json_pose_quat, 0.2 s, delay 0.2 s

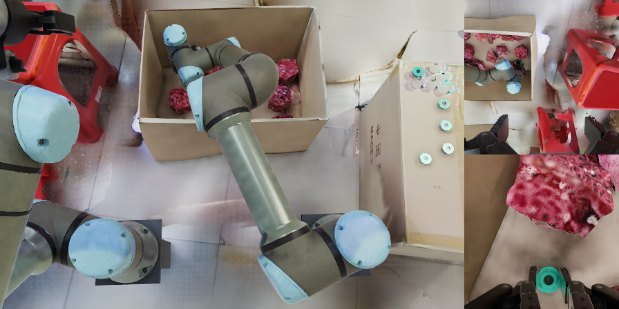R 683 165 27, -1 0 -100, -89 -46 0, 29. L 368 322 814, 48 0 -88, 0 100 -1, 87. Camera -47 4 1377, 29 -1 -96, -4 -100 0
{"right": {"position": [0.683, 0.165, 0.027], "rotation": [0.001, 0.854, -0.520, -0.004], "gripper": 0.029}, "left": {"position": [0.368, 0.322, 0.814], "rotation": [0.246, -0.002, 0.969, -0.003], "gripper": 0.087}}

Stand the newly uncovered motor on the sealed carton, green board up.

{"right": {"position": [0.683, 0.162, 0.078], "gripper": 0.000}, "left": {"gripper": 0.088}}
